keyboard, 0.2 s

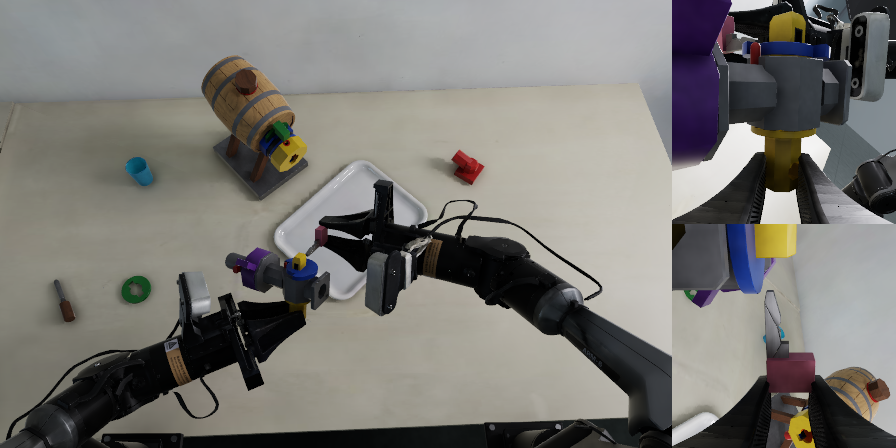R -10 592 278, -91 24 33, 3 -77 63, 23. L -59 609 170, 91 8 40, 38 -56 -74, 20. Camera 857, 0 90 44, 100 0 0

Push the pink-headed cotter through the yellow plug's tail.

R> a3 s5 x12 L> x12
